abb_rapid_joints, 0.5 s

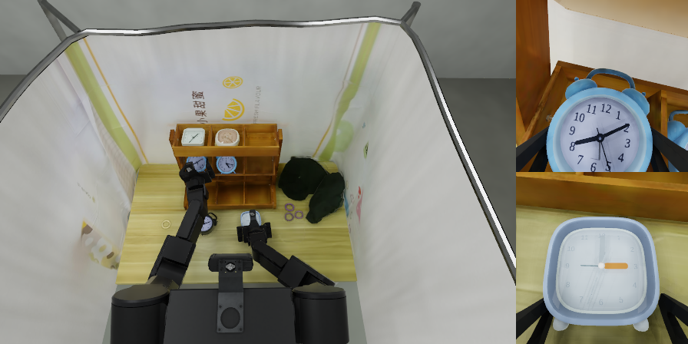R joints -18 11 57 -71 -35 -38 31, 430 -59 20, 60 8 -80, 14 -99 1, 99. L joints 26 -4 -20 68 23 25 -4, 632 176 246, 98 12 -13, 14 -97 18, 86. Camera -85 -39 1355, 52 -3 -85, -2 -100 3
T_ROB_R: MoveAbsJ [-17.9,10.6,56.8,-70.6,-35.3,-38.4,31.4], vmax, fine, tool0;
T_ROB_R: g_MoveTo 99.1;
T_ROB_L: MoveAbsJ [26.1,-4.1,-20.3,67.6,23.1,24.6,-4.0], vmax, fine, tool0;
T_ROB_L: g_MoveTo 85.6;

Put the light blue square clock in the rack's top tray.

T_ROB_R: MoveAbsJ [-20.8,8.3,55.8,-65.6,-36.4,-35.9,29.2], vmax, fine, tool0;
T_ROB_R: g_MoveTo 100.0;
T_ROB_L: MoveAbsJ [26.8,-3.6,-20.4,65.7,22.9,24.8,-4.0], vmax, fine, tool0;
T_ROB_L: g_MoveTo 44.5;
